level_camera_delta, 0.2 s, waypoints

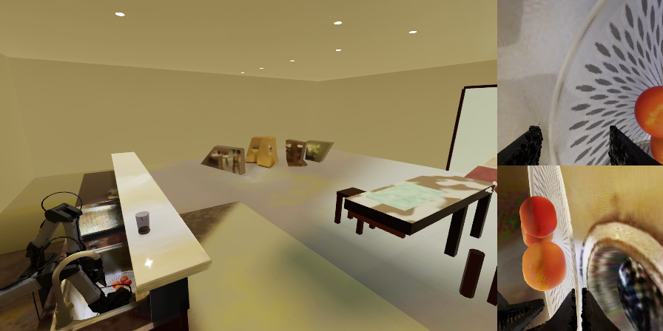R -711 1005 1085, -28 39 87, 12 92 -37, 5. L -840 992 1143, 30 93 21, 88 -36 32, 46. Camera 848, 0 24 97, 100 0 0

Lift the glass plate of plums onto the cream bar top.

R498497495502504508495 L502498500500501499499
